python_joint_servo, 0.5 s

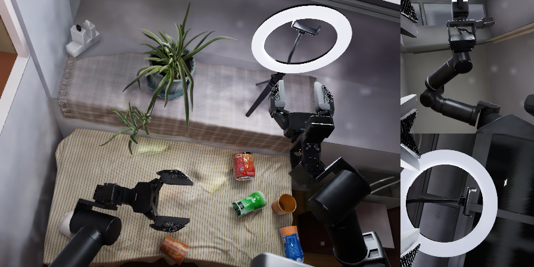R joints -31 -29 26 -129 -35 46 -42, 615 -145 533, 100 2 7, 0 -98 21, 82. L joints -5 36 -34 -85 59 -40 -82, 305 75 355, -8 -89 45, -98 0 -18, 82. Camera 113 234 1133, 44 -18 -88, 5 -97 23
right.servo_j([-0.543, -0.513, 0.460, -2.246, -0.617, 0.797, -0.735])
right.gripper.move(0.082)
left.servo_j([-0.095, 0.629, -0.585, -1.489, 1.030, -0.702, -1.435])
left.gripper.move(0.082)

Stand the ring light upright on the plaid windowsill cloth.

right.servo_j([-0.509, -0.506, 0.442, -2.282, -0.600, 0.815, -0.731])
